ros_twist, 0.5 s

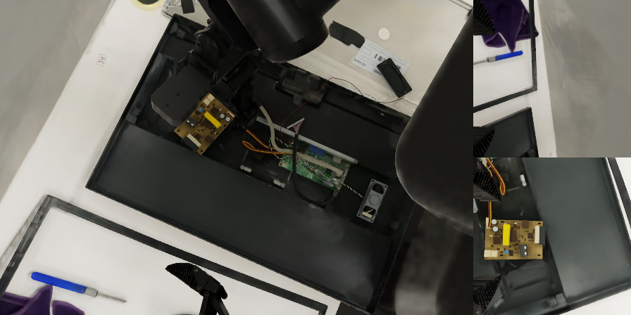R 319 -84 71, 6 21 -98, 96 -27 0, 89. L 272 226 190, 81 -12 -57, -16 -99 -3, 105. Camera 178 127 980, 8 -16 -98, -91 -42 0

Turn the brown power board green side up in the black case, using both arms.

right_twist: {linear: {x: 0.004, y: 0.010, z: -0.040}, angular: {x: -0.24, y: 0.07, z: -0.01}}
right_gripper: {position: 0.084}
left_twist: {linear: {x: 0.000, y: 0.000, z: 0.000}, angular: {x: 0.00, y: 0.00, z: 0.00}}
left_gripper: {position: 0.105}
